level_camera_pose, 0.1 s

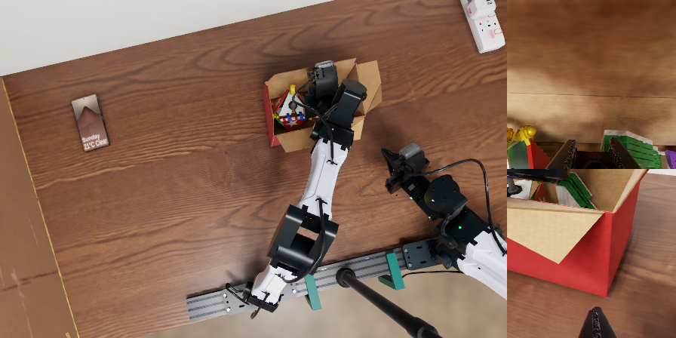R 327 883 154, -50 38 78, 84 0 54, 0. L 160 911 337, -16 63 76, 98 -1 22, 18. Camera 1043, 0 99 13, 100 0 0
R582721289450538578584500554000 L540728334484563576598499522018

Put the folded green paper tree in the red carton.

L540729334484564575598500522000
